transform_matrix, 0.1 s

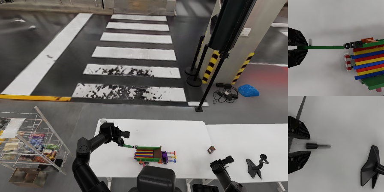R 347 -701 3, 17 -61 -78, -96 -27 1, 25. L 511 223 123, -5 -25 -97, -98 20 0, 6. Camera -95 78 1398, 69 -4 -72, -2 -100 3
right matrix: 0.215 -0.962 0.167 0.347 -0.746 -0.272 -0.608 -0.701 0.630 0.006 -0.776 0.003; gripper: 0.025
left matrix: -0.194 -0.980 -0.050 0.511 -0.947 0.201 -0.249 0.223 0.254 -0.001 -0.967 0.123; gripper: 0.006

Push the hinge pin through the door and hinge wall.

right matrix: 0.213 -0.963 0.167 0.347 -0.745 -0.270 -0.609 -0.706 0.632 0.005 -0.775 -0.001
left matrix: -0.194 -0.980 -0.050 0.511 -0.947 0.201 -0.250 0.223 0.255 -0.001 -0.967 0.123; gripper: 0.000
